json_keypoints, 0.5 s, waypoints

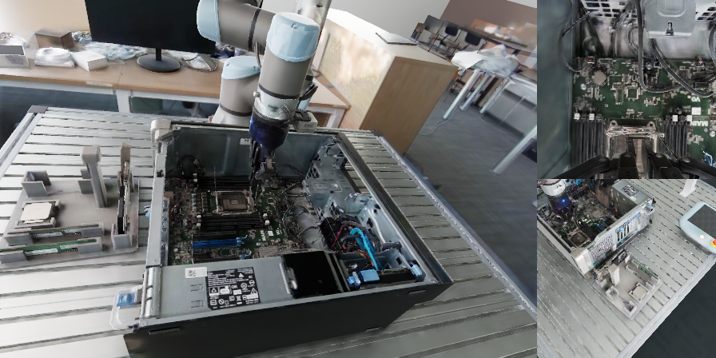R 336 -10 103, -1 0 -100, 100 0 -1, 10. Camera 774 -177 505, -70 31 -64, 22 95 22
{"arm": {"points": [336.2, -10.4, 223.1, 320.6, -10.4, 103.2, 350.5, -10.2, 103.0]}}

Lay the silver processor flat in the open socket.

{"arm": {"points": [335.8, -12.8, 308.2, 320.3, -10.2, 188.3, 349.7, -14.7, 188.1]}}
